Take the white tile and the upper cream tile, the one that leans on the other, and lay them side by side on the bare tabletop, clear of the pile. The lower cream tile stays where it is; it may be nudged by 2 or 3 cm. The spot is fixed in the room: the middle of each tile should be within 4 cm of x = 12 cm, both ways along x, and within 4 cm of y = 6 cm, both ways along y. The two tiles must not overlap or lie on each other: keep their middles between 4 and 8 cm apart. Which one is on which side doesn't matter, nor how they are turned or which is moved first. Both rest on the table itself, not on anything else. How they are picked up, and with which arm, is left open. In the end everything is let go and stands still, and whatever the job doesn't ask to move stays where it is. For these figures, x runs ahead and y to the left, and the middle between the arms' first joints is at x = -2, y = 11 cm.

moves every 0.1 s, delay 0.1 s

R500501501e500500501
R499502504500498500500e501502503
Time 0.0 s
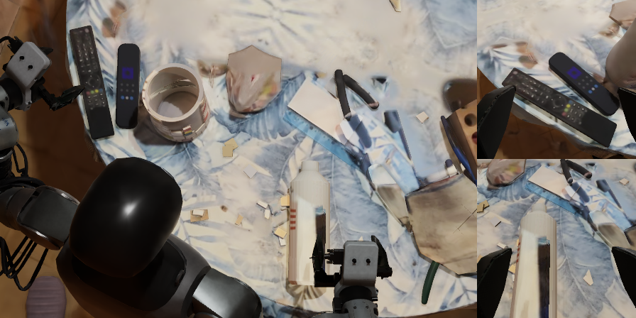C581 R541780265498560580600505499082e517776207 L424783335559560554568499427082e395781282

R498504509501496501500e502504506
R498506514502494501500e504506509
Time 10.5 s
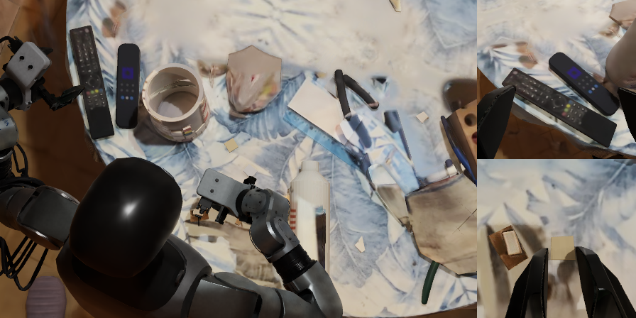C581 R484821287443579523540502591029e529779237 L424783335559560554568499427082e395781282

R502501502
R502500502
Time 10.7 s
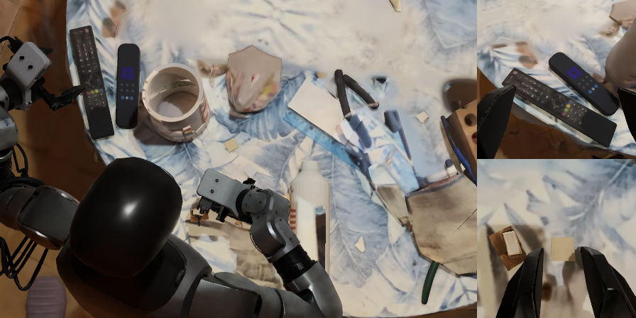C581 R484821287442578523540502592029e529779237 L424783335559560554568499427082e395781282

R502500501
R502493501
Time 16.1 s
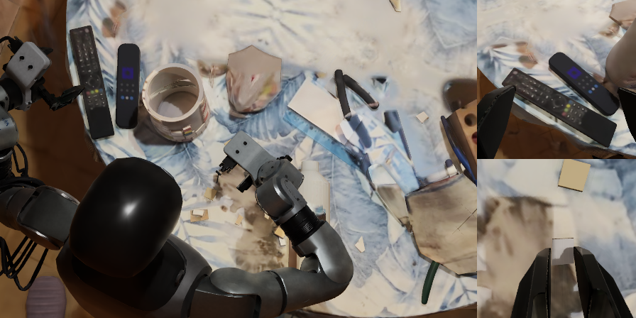C581 R503821299472593525567501574017e532772252 L424783335559560554568499427082e395781282

R500501500500500500492
R500500500500500500492
R500495500
R500490500
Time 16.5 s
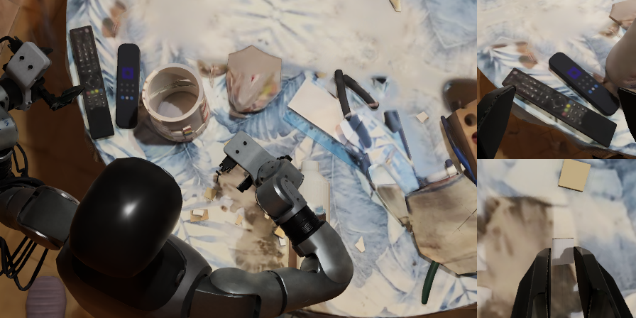C581 R503821299472593524567501574017e532771252 L424783335559560554568499427082e395781282

R496480492
R492471485
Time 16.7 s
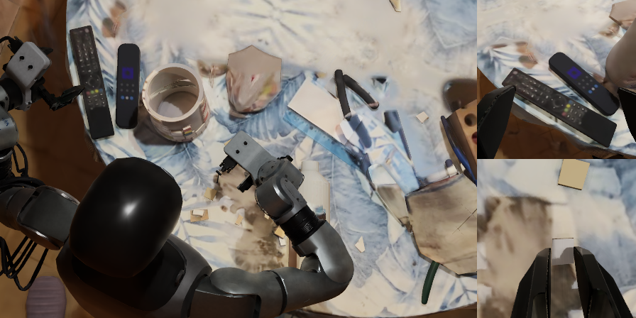C581 R503819298473593524568501574017e533771252 L424783335559560554568499427082e395781282

R493478487
R497489493
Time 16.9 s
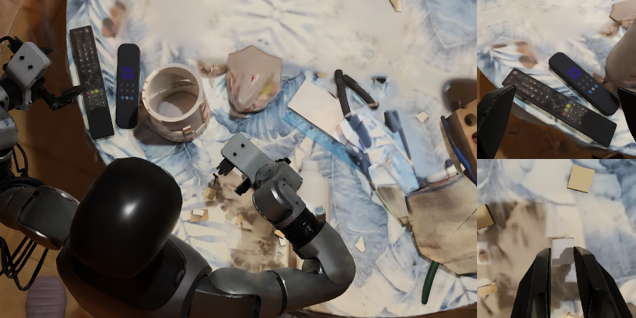C581 R501814296472593525567501574017e533770252 L424783335559560554568499427082e395781282

R500498498
hold
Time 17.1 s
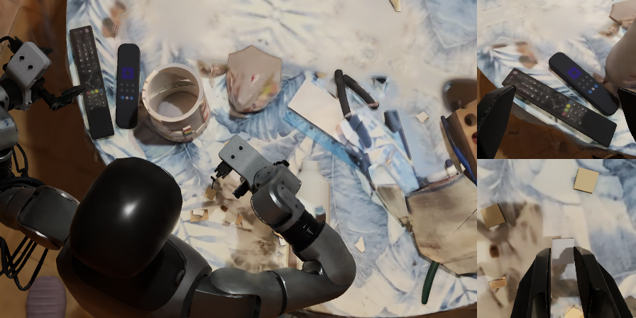C581 R501814295472593524567501574017e533770252 L424783335559560554568499427082e395781282

hold
hold
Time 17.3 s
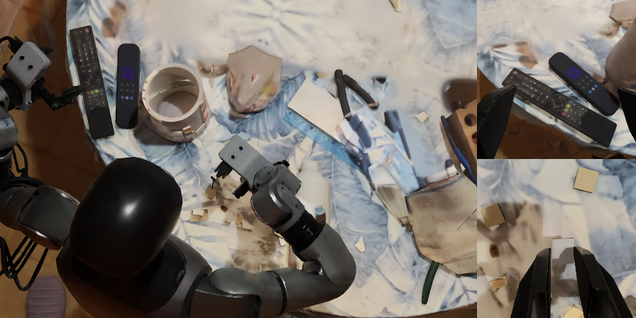C581 R501814295472593524567501574017e533770252 L424783335559560554568499427082e395781282

R499501498500498500490e501499498
R496506491501492500490e503499492
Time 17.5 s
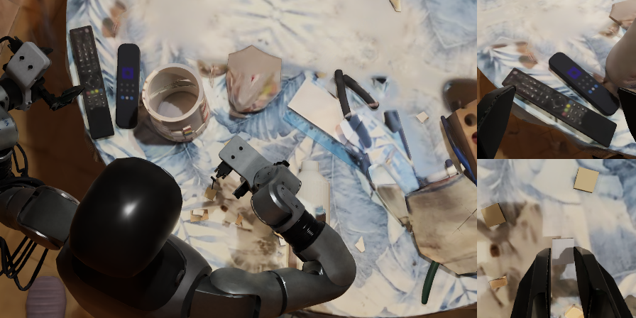C581 R501814295472593524567501574017e533770251 L424783335559560554568499427082e395781282

R491512482501483499490e505498485
R486515473500476499490e505498481
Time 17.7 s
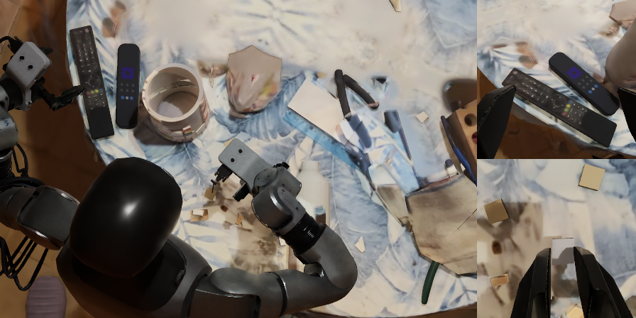C581 R500816292471593522562501578017e534770249 L424783335559560554568499427082e395781282

R483513470500474500490e505497483
R485510475499480501490e503497487
